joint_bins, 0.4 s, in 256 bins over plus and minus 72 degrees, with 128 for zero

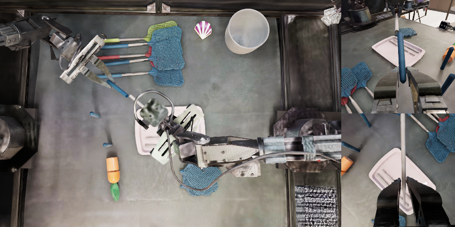R joints 4 7 10 -22 55 54, 37 -18 164, 28 33 -90, 77 -64 0, 7. L joints 60 18 33 -73 83 142, 156 133 123, -63 -73 -26, -76 65 0, 11. Camera 0 -9 854, 10 -4 -99, 1 -100 4

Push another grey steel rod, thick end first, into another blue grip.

128 128 128 128 128 128 0 128 128 128 128 128 128 0
